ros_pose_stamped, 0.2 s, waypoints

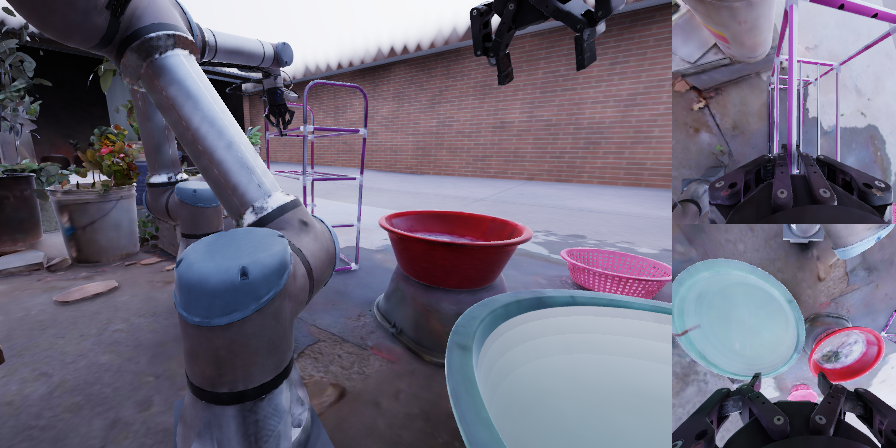R 374 -373 575, 47 0 -88, -1 100 0, 88. L 361 658 551, 17 1 -99, 99 0 17, 14. Camera -41 -625 487, 44 87 -24, 89 -45 0
right_pose: {position: {x: 0.3744, y: -0.3733, z: 0.5754}, orientation: {x: -0.005, y: 0.971, z: 0.000, w: 0.240}}
right_gripper: {position: 0.0876}
left_pose: {position: {x: 0.3608, y: 0.6582, z: 0.5512}, orientation: {x: 0.704, y: 0.705, z: 0.062, w: 0.058}}
left_gripper: {position: 0.0139}

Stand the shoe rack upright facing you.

left_pose: {position: {x: 0.3497, y: 0.6581, z: 0.5440}, orientation: {x: 0.699, y: 0.710, z: 0.057, w: 0.055}}
left_gripper: {position: 0.0002}
